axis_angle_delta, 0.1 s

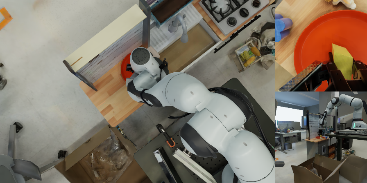R 628 59 32, -1 0 -100, 63 78 -1, 26. Camera 464 190 1400, 6 -4 -100, -58 -82 0

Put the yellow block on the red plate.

position: 0.4 0.0 -1.0; rotation: -0.26 -0.95 -0.15 0.5; gripper: 0.0
